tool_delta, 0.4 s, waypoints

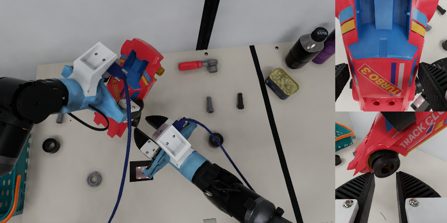R -63 564 159, -69 36 63, 67 0 74, 29. L -114 496 229, 39 81 43, 76 -1 -65, 93. Camera 723, -1 94 33, 100 1 0

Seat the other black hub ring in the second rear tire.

R499501500500500500499 L502501501500501500461
